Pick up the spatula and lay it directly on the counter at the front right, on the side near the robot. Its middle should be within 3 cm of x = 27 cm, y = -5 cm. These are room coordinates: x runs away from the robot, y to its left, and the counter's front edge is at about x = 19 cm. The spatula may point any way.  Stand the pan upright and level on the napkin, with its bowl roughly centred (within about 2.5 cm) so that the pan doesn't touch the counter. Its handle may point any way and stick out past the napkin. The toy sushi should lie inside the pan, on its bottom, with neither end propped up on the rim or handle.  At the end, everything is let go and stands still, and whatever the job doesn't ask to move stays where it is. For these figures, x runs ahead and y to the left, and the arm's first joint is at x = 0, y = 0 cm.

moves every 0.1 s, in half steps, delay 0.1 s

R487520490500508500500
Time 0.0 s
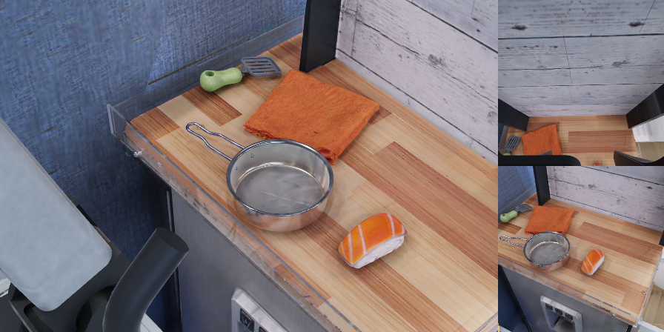C545 R534582384557567548563501423073

R477538481500518500500
R462562470500528500489
R455580464499536503489
R465574467499536503500
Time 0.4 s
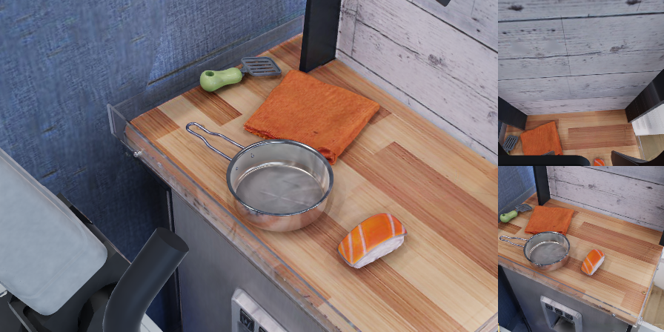C545 R530586381560566544559501419062

R472572464498540501496
R474572463499542498492
R472568464499540498500
R469572461500542500496
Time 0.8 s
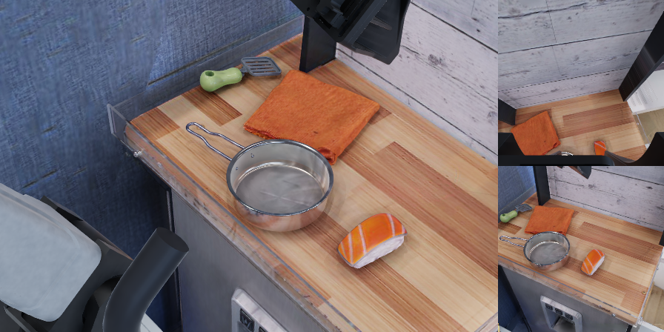C545 R523597377566567534546500411054

R470572458502544499492
R471570460500542500500
R467576457499542498496
R467576457499544498492
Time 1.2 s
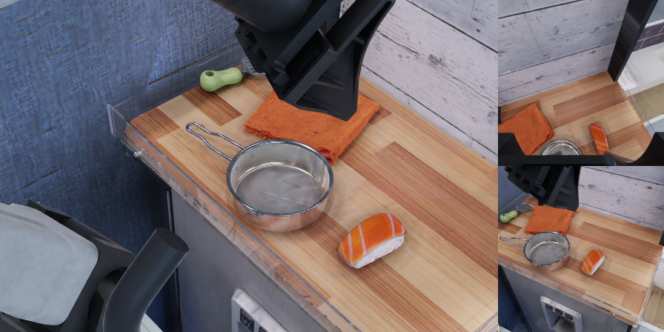C545 R517606373571566523531500405047

R467576455497542499500
R474570457497540499496
R481562460496536500494
R485560463494530500500
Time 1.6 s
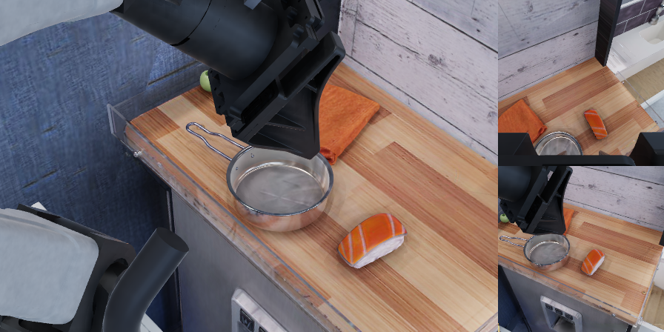C545 R512615370575565513516502401035

R486556465492526501500
R487546469492520501500
R489542472492516501500
R492540475490512502500
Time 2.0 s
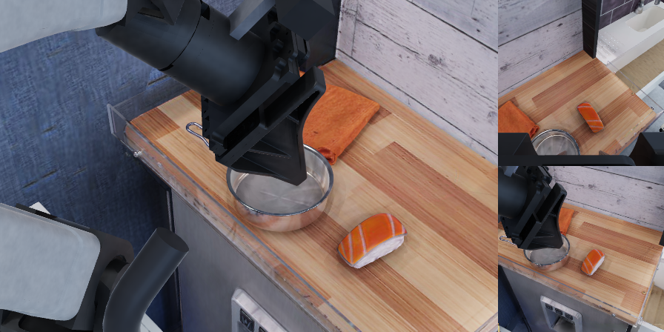C545 R511620368576565506506503400038

R493542477490510502500
R494540481490508502500
R496538484492506501500
R497532488494506500500
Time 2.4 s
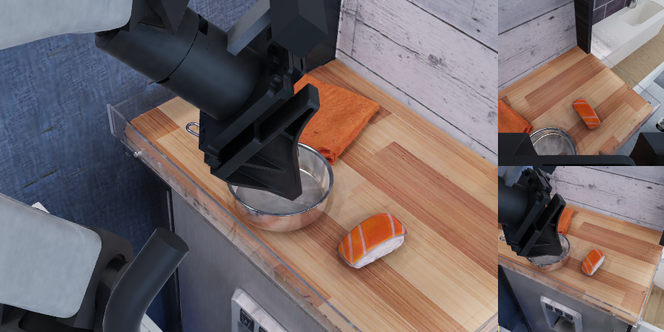C545 R510624367576565502502501400038

R497526488494504500500
R497522488494504500500
R497520486494502500500
R497520486494502500500
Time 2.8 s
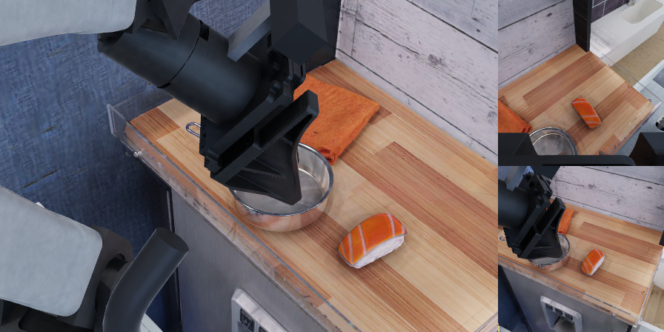C545 R510625368576566502501501400038

R497518486494502500500
R497516486494502500500
R497508493
R498504496
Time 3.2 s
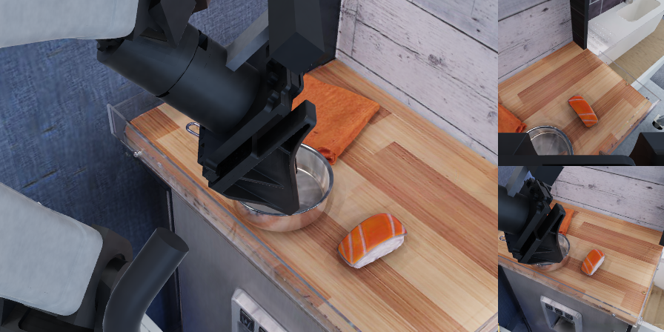C545 R510627366575566500501499400038

hold
hold
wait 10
R503522507
R505540517
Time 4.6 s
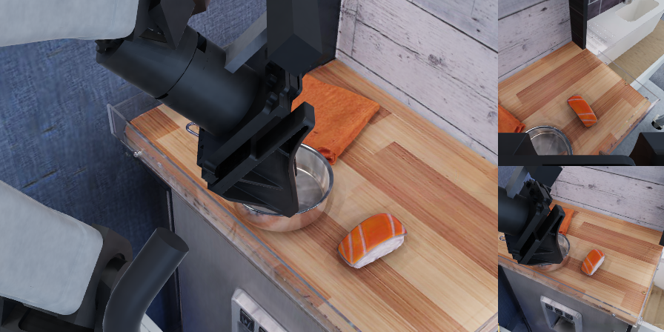C545 R510627366576565499500498400038

R506540519
R510532529507500497500
R513522536515500494500
R513522536515500494500
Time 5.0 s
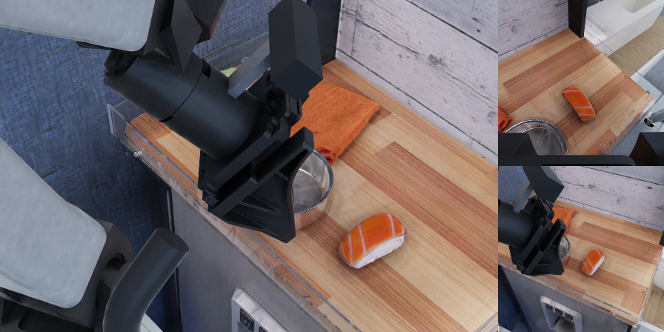C545 R509635366574567495500492400038

R511520532513500495500
R512514530513500495500
R511504528513500495500
R510504524511500495500
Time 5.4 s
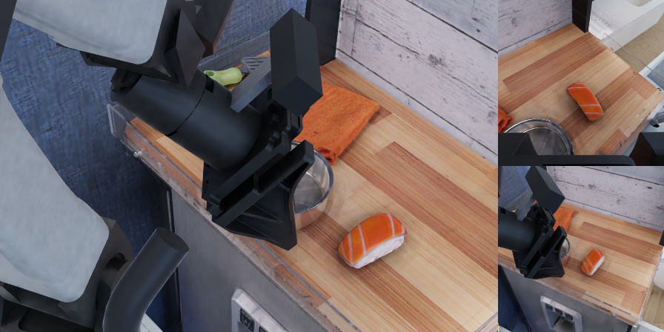C545 R510639367574567496501493400038

R509506522509500496500
R508512519507500497500
R507512517507500497500
R507506517509500496500
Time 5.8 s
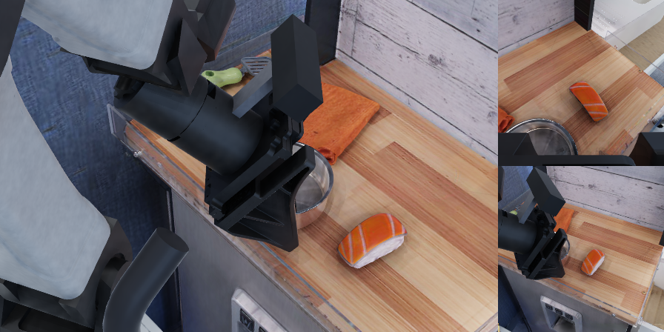C545 R510641368575566497500494400038

R507502517508500499500
R503500514506500500500
R503498512506500500500
R503498512
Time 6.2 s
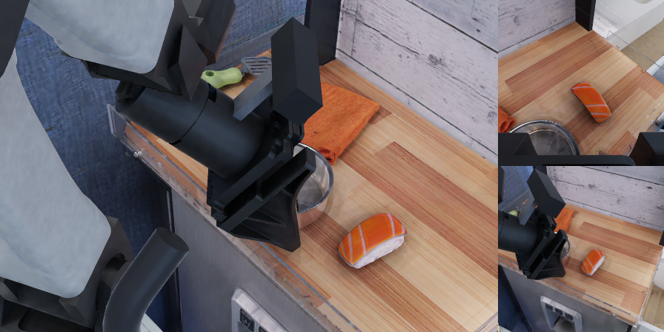C545 R511642369575566497500496400038

R503498512506500500500
R502498510
R501500508
R500500506
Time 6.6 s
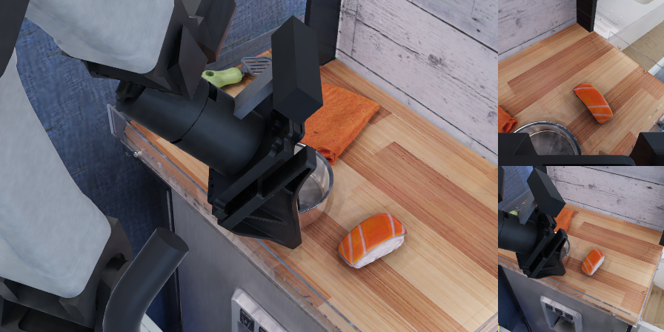C545 R511642370576565498500497400038

R500500504
hold
hold
hold
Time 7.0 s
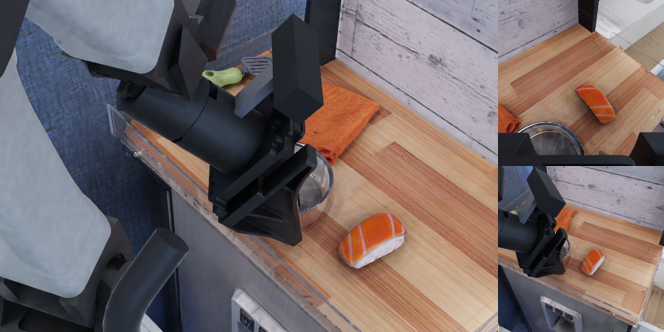C545 R511642371576565499500498400038

R500500500500500500462
R500500500500500500462
R500500500500500500476
R499500498498500501494
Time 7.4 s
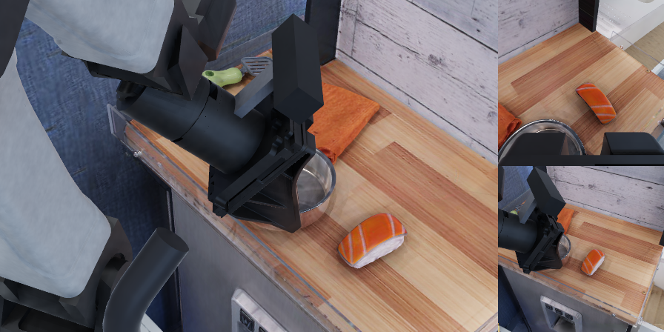C545 R511642371576565500500499400006

R499500498498500501494
R499500498498500501494
R497474497
R496448495
R503438514498484501494
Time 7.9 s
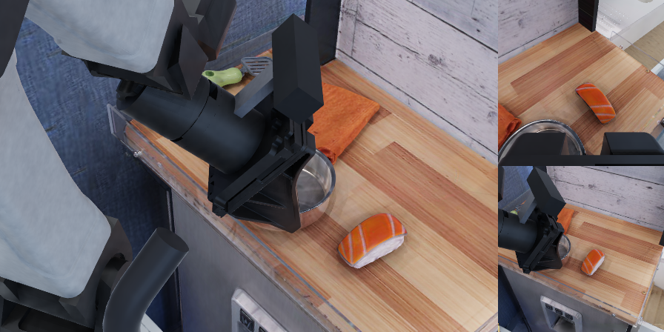C545 R511641370575566499500498400006

R514438533502468499494
R522460549499454498495
R531474561497448499495
R536480576501442497495
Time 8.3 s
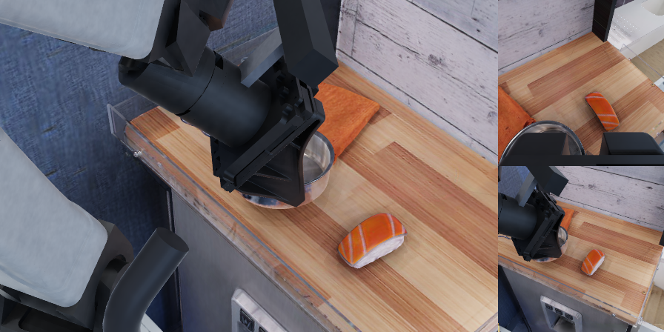C545 R512635373574567508513498401005

R537482584505438496495
R537480591507436495495
R539476594508436493495
R539474596510436492495
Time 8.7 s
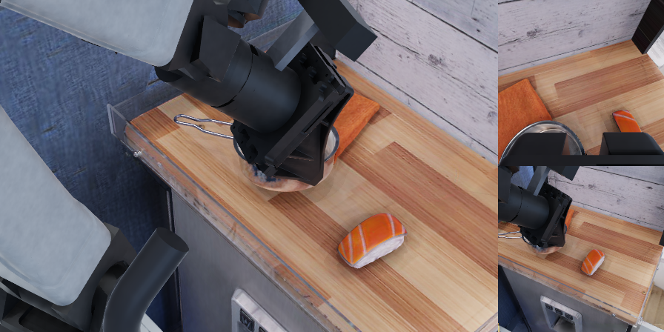C545 R516636381567570525538497408005

R543466599511436491495
R544462601513436490495
R543462599513436490495
R541468595513436490495
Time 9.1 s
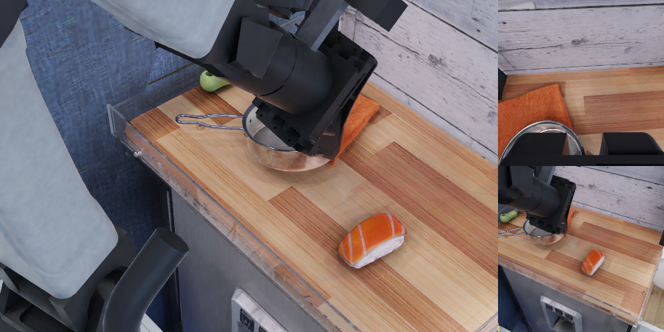C545 R521637392554571545564499424005

R538472588513438490495
R529474570511452491495
R523480562511456489495
R520484554511460489495
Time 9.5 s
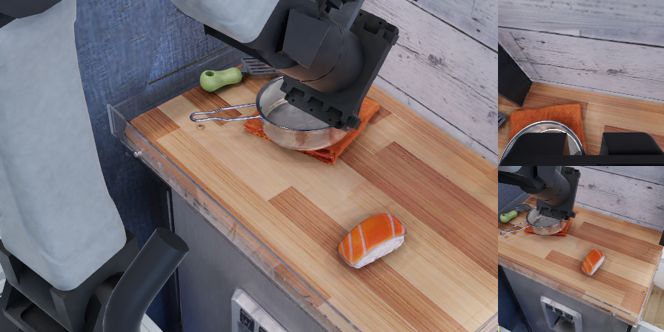C545 R525637400542571557579501439005

R525488550509464490495
R525486544509470490495
R523488536509478490495
R517494525507484491495
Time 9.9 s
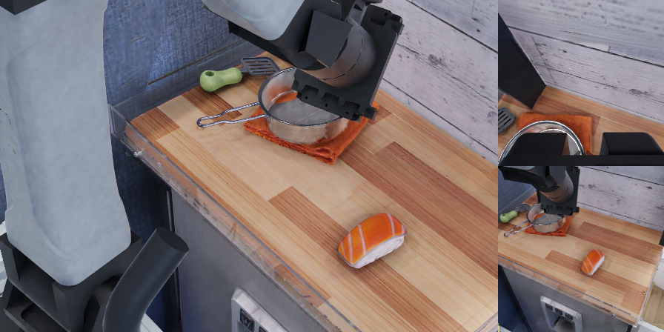C545 R526639405533569564588502452005

R517500519505490491495
R517504515503492492495
R515508511501494493495
R516506507500496494495
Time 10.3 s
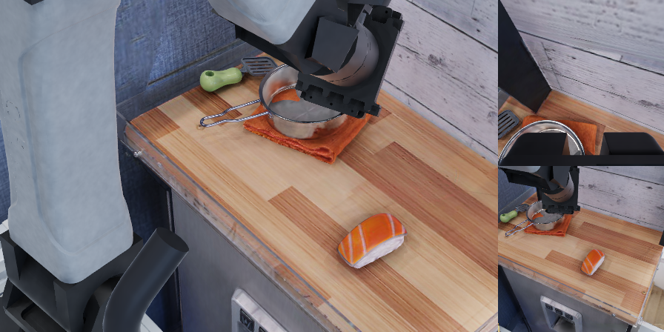C545 R527640407530567568590503457005

R514502503499498492495
R515502500497500493495
R515502500497500493495
R515502500497500493495
R514502498497500493495
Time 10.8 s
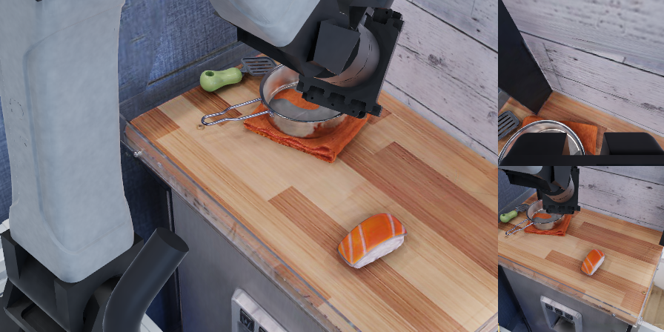C545 R527640408529566569591504458005

R513502499498500494495
R512502497
R509502496
R507502495
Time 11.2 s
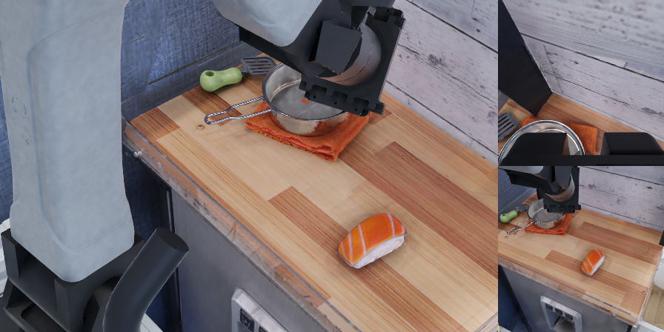C545 R527640409529566570591502459006

R504504494
R504504494
R504504494
R504502494
R502502495
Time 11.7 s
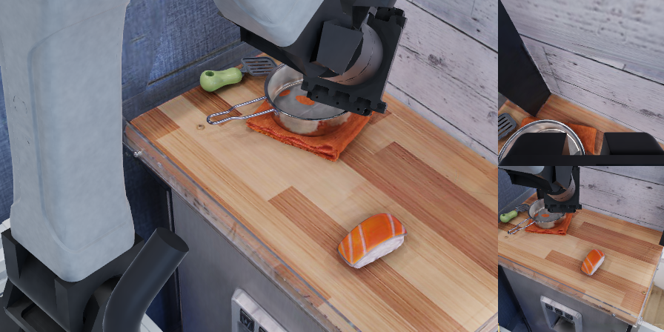C545 R528640409530565570591502459006

R500502496
R498502496
R498502496
R497502497
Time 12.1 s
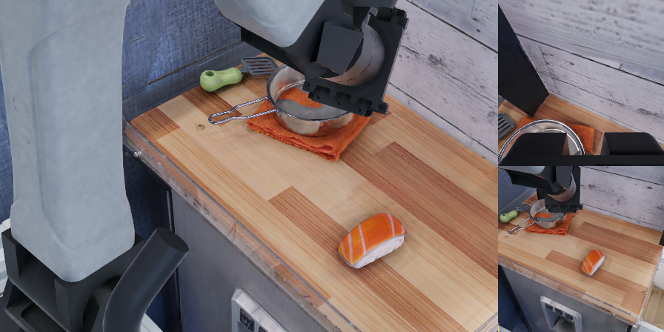C545 R529640409531565569591501459006

R497502497
R497502497
R497502497
R497502497
R497502497
R497502497
R497502499498500501522
R497502499498500501522
R497502499501500502520
R492498507504498505500
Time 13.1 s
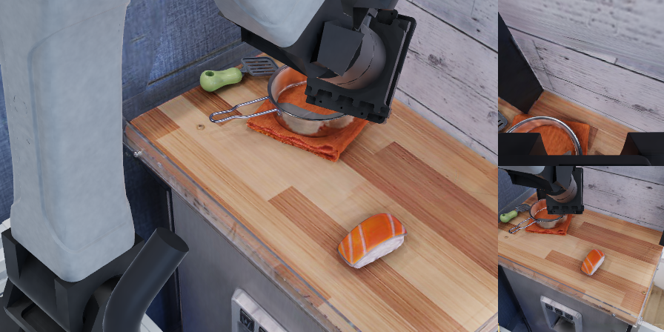C545 R530641407533567566590498457028

R492494512506498504500
R490494513506498504500
R490494513506498504500
R490468506506498504500
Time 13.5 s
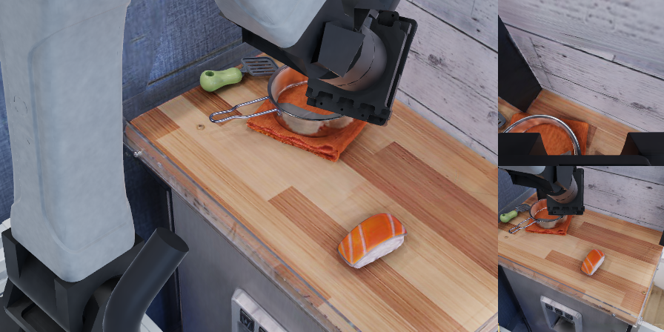C545 R530641407533567566590498457028

R490442502505498502500
R486410477504510500500
R489380461507520497500
R489396442507528495509
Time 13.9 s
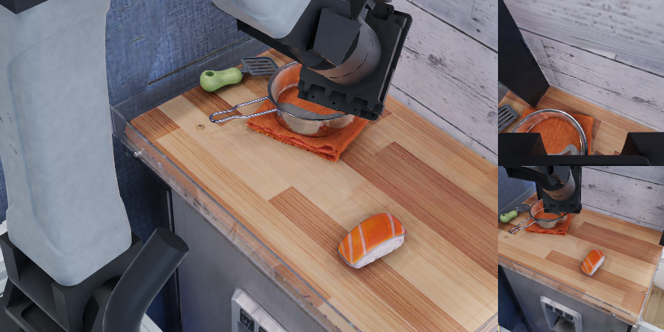C545 R527635404531568566590501457028

R487434421501532497509
R483478405494532502506
R477512391490534508505
R477514391492534507505
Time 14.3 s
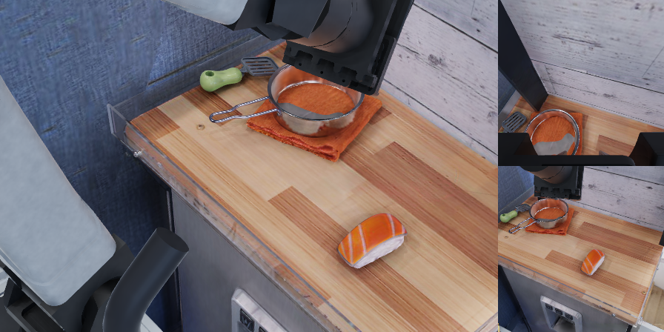C545 R524623393543564564583500444038

R480506398495532504505
R482500404496530502507
R483500405498530501507
R481504406496530502500
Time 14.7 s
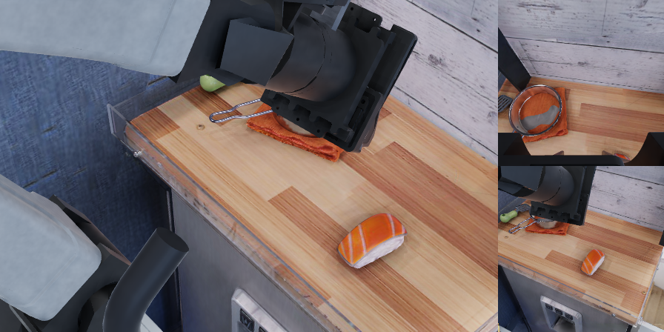C545 R522622380550565558575501434047

R485508433494522502500
R487514443495518504500
R490518448495516504500
R490518444497516503500
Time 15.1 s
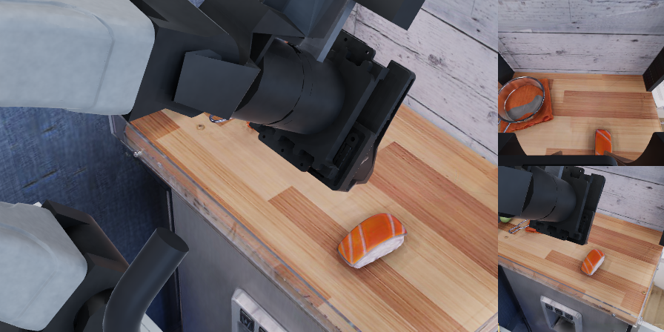C545 R520623370557565551567500426049

R490512454498512501500
R491508467498508501500
R494514481498504501506
R497518488498502501506
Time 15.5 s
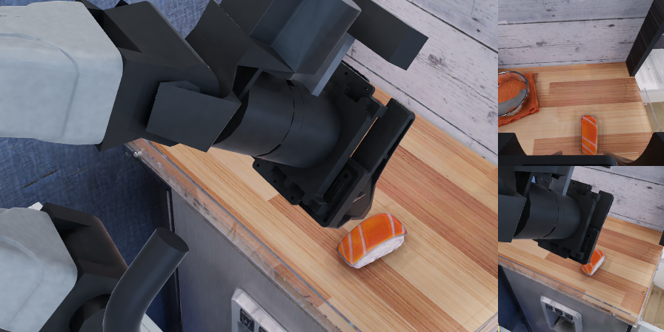C545 R520624363560566546560501420050

R501520493497502499505
R507518495
R514512498
R518504501501502493500
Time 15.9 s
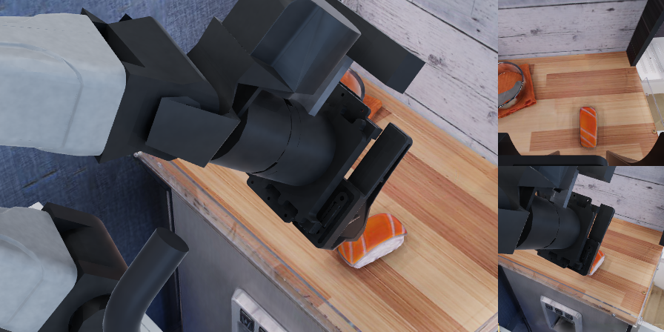C545 R518628362558569544559502420055

R519496503503500490500
R517490504503500490500
R514490503503500490500
R512492502503500490500
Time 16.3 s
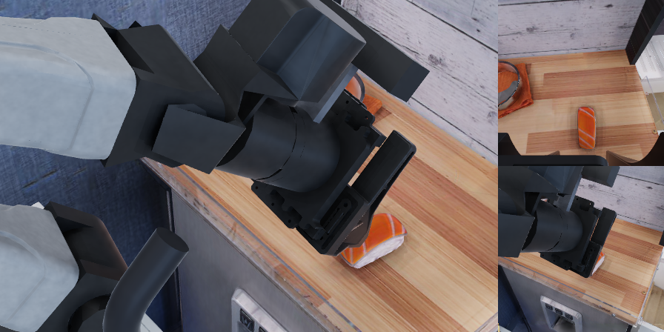C545 R519629362558569544559501419055

R512492502501500493500
R509492501501500493500
R509492501501500493500
R504494500
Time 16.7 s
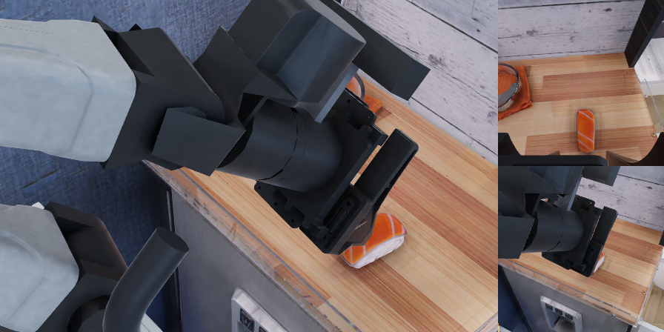C545 R520629362560567544559501419055

hold
hold
hold
hold
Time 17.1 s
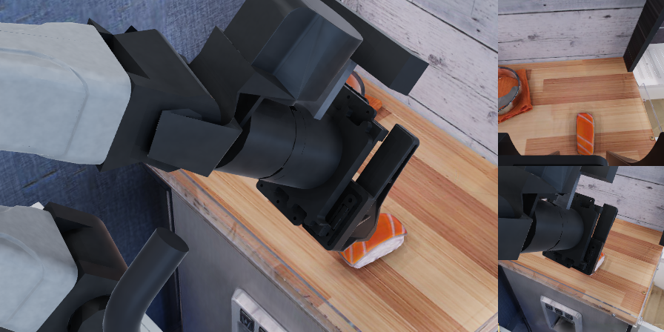C545 R521628362561565545559500419055

R516522508
R530536516
R531534518
R529532518
R533516521505498491500
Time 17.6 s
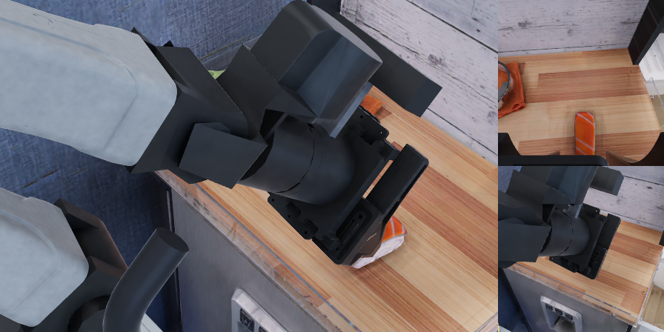C545 R522635363558569543559501419055

R535514522505498491500
R529516518504498494500
R524512516504498494500
R521504513504500494500
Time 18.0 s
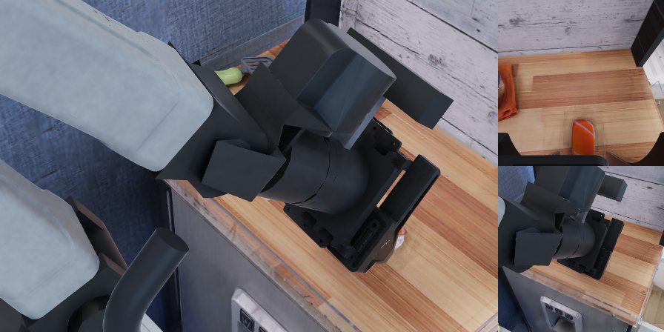C545 R526639365559568544559500420055

R515504511
R513508510
R507514508
R507518506
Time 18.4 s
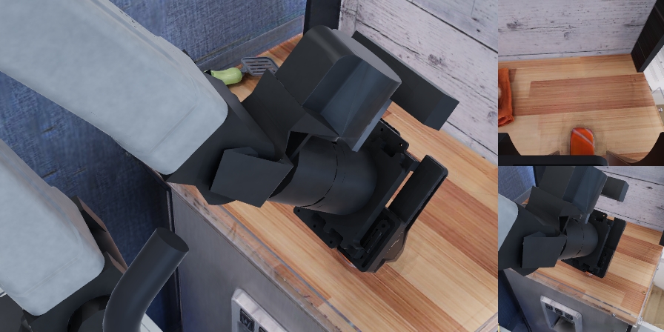C545 R528640366560566544559500420055

R505514507
R507506506
R505502507
R504500505
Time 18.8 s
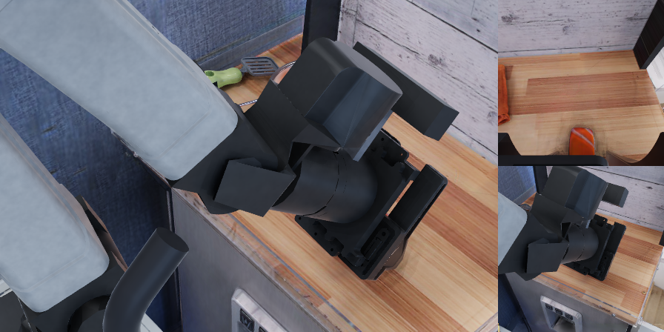C545 R529643366560566544559500420055

R502502504
hold
R499504503
R498504501
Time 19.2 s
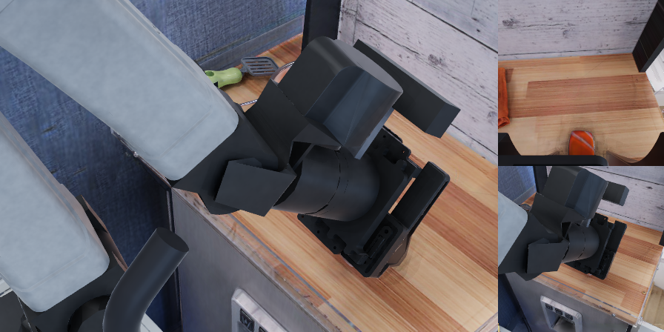C545 R529642367561566545559500420055

hold
hold
hold
R501498502500500500460
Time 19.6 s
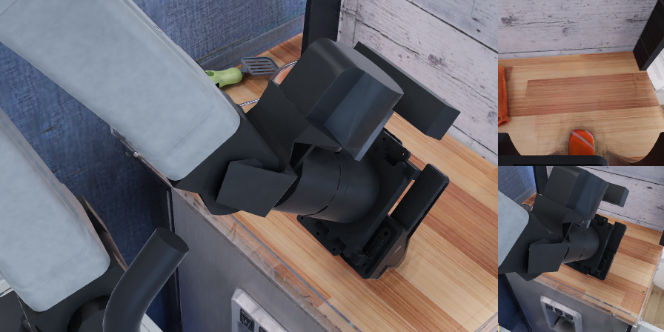C545 R529643367561566545559500420055

R501498502500500500460
R501498502500500500460
R501498502500500500474
R501498502500500500475
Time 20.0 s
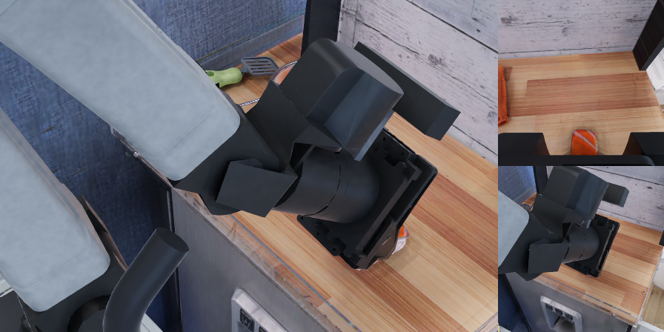C545 R529643367561566544559500419026

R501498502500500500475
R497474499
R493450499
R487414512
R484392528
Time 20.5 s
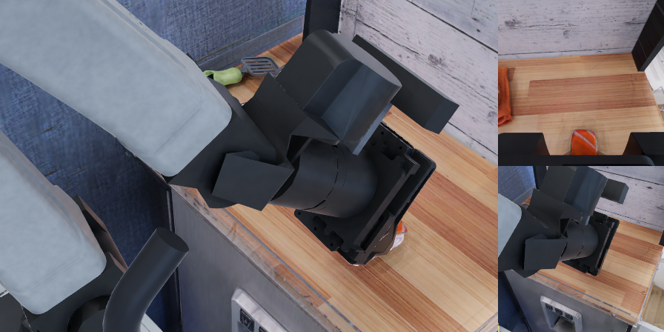C545 R529639367561565545559500420026

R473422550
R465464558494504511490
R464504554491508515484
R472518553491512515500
